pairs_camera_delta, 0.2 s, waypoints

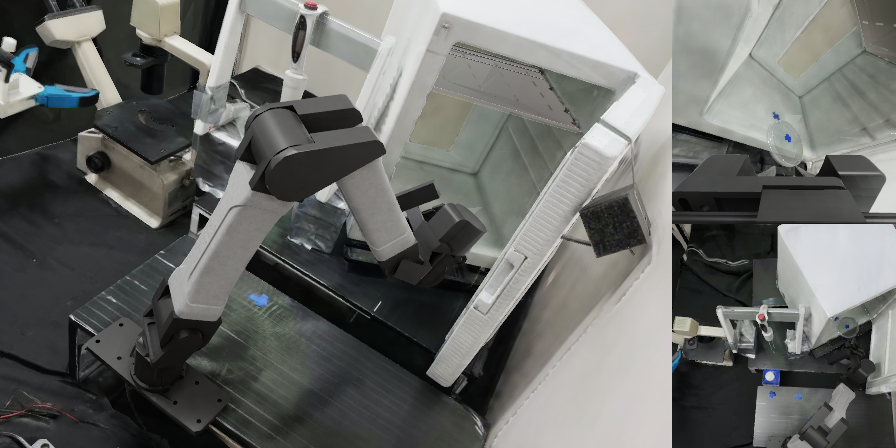R 187 47 994, 23 -28 93, 89 -34 -32, 29. Camera 685, 27 -75 -60

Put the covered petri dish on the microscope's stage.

position x=+4 y=-4 z=-10 rotation rx=+1.2 ry=+10.7 rz=-26.1 grip=+30
